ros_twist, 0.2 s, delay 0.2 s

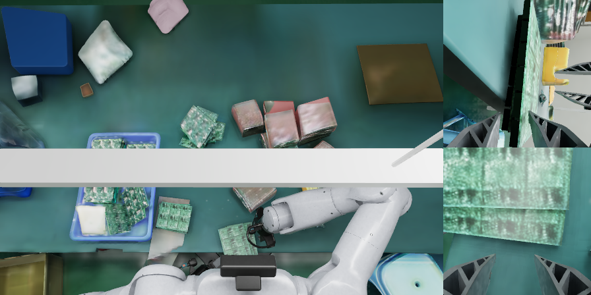R 201 -78 55, -6 21 -98, 96 26 0, 30. L 105 42 16, 60 -74 -30, 19 -24 95, 23. Camera 52 45 1311, 36 1 -93, 1 -100 -1

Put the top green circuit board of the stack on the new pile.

right_twist: {linear: {x: 0.000, y: 0.000, z: 0.000}, angular: {x: 0.00, y: 0.00, z: 0.00}}
right_gripper: {position: 0.030}
left_twist: {linear: {x: 0.001, y: 0.003, z: 0.036}, angular: {x: -0.22, y: -0.18, z: -0.01}}
left_gripper: {position: 0.000}
